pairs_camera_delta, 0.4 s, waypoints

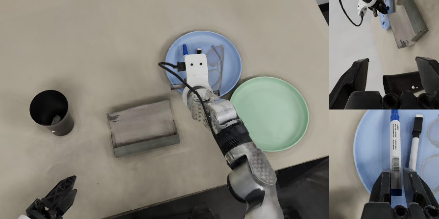R 63 -67 995, -8 -39 92, 99 -11 4, 13. L -178 152 793, 53 -63 57, -17 58 80, 54. Camera 942, 0 -35 -94

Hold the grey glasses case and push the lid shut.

R: position x=+2 y=-7 z=-6 rotation rx=+1.5 ry=+0.6 rz=-0.1 grip=+12 | L: position x=+0 y=+0 z=+1 rotation rx=+0.1 ry=-0.2 rz=-0.3 grip=+1
